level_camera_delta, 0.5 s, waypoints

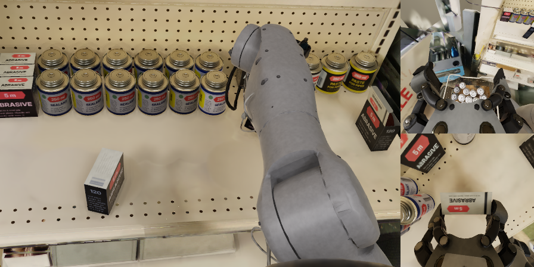R 222 634 704, 29 85 44, 83 0 -55, 101. L -359 525 -109, -46 27 85, 88 0 48, 121. Camera 706, 7 72 69, 100 -9 0

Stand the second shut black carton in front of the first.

R498502533500459501459
